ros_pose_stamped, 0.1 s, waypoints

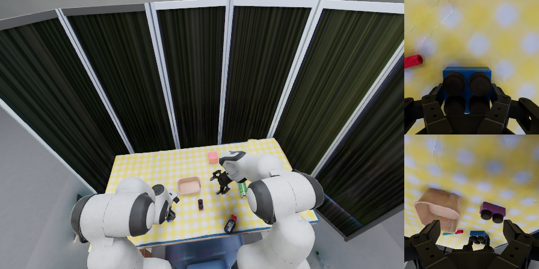R 441 -89 116, -7 65 -76, -93 -31 -18, 85. L 323 214 25, -2 0 -100, -71 -71 1, 62. Camera -71 -7 1138, 70 -2 -72, -7 -100 -3
right_pose: {position: {x: 0.4406, y: -0.0892, z: 0.1160}, orientation: {x: -0.777, y: 0.524, z: 0.224, w: 0.267}}
right_gripper: {position: 0.0849}
left_pose: {position: {x: 0.3231, y: 0.2138, z: 0.0253}, orientation: {x: 0.924, y: -0.382, z: -0.008, w: 0.001}}
left_gripper: {position: 0.0617}

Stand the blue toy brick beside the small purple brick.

right_pose: {position: {x: 0.4646, y: -0.0927, z: 0.1117}, orientation: {x: -0.714, y: 0.570, z: 0.284, w: 0.291}}
right_gripper: {position: 0.0850}
left_pose: {position: {x: 0.3219, y: 0.2127, z: 0.0627}, orientation: {x: 0.922, y: -0.387, z: -0.003, w: 0.001}}
left_gripper: {position: 0.0496}
